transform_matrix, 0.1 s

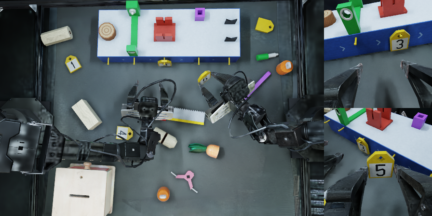R 135 -121 118, 69 60 -41, 63 -77 -7, 40. L 136 52 59, 94 -2 -34, -6 -99 -11, 61. Camera -5 -37 868, 8 6 -99, 0 -100 -6
right matrix: 0.358 0.632 0.688 0.135 0.212 -0.772 0.599 -0.121 0.909 -0.069 -0.410 0.118; gripper: 0.040
left matrix: 0.335 -0.061 0.940 0.136 -0.123 -0.992 -0.020 0.052 0.934 -0.109 -0.340 0.059; gripper: 0.061

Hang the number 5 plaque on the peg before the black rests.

right matrix: 0.359 0.337 0.870 0.148 0.040 -0.937 0.347 -0.149 0.932 -0.090 -0.350 0.091; gripper: 0.030
left matrix: 0.336 -0.061 0.940 0.136 -0.122 -0.992 -0.021 0.052 0.934 -0.108 -0.341 0.059
